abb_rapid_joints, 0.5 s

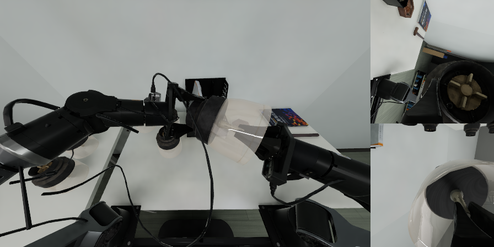R joints 57 34 -30 89 0 90, 147 -82 347, 55 83 0, -83 55 0, 12. L joints -27 63 -59 -69 48 -28, 211 19 352, 27 -92 -28, 31 -19 93, 76. Camera 1 40 539, 68 3 -73, 0 -100 -3
T_ROB_R: MoveAbsJ [57.1,33.6,-30.0,88.8,-0.1,90.3], vmax, fine, tool0;
T_ROB_R: g_MoveTo 12.2;
T_ROB_L: MoveAbsJ [-27.4,63.0,-59.4,-68.7,48.3,-27.7], vmax, fine, tool0;
T_ROB_L: g_MoveTo 76.2;

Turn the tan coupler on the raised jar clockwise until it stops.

T_ROB_R: MoveAbsJ [58.3,33.6,-29.5,32.5,-1.2,34.6], vmax, fine, tool0;
T_ROB_R: g_MoveTo 0.0;
T_ROB_L: MoveAbsJ [-27.4,63.6,-59.6,-68.6,49.8,-27.7], vmax, fine, tool0;
T_ROB_L: g_MoveTo 57.6;
